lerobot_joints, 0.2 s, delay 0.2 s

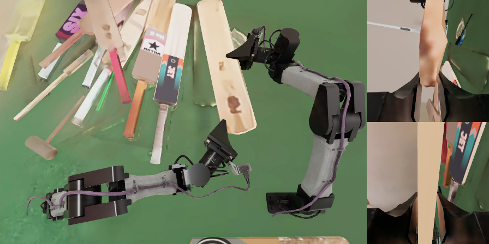R joints 6 137 96 31 -68 80, 516 -170 159, 26 96 -7, -1 -7 -100, 27. L joints -79 132 76 63 -40 89, 242 -127 170, 77 -63 9, 1 -13 -99, 23. Camera 61 3 731, 33 0 -95, 0 -100 0
{"right_j1.pos": 6.3, "right_j2.pos": 137.0, "right_j3.pos": 95.7, "right_j4.pos": 30.8, "right_j5.pos": -68.2, "right_j6.pos": 79.7, "right_grip.pos": 31, "left_j1.pos": -79.0, "left_j2.pos": 131.8, "left_j3.pos": 76.0, "left_j4.pos": 62.6, "left_j5.pos": -39.6, "left_j6.pos": 88.9, "left_grip.pos": 26}

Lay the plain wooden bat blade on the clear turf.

{"right_j1.pos": 6.4, "right_j2.pos": 137.0, "right_j3.pos": 95.7, "right_j4.pos": 31.2, "right_j5.pos": -68.1, "right_j6.pos": 80.4, "right_grip.pos": 0, "left_j1.pos": -79.1, "left_j2.pos": 132.1, "left_j3.pos": 75.6, "left_j4.pos": 62.1, "left_j5.pos": -40.3, "left_j6.pos": 88.1, "left_grip.pos": 0}
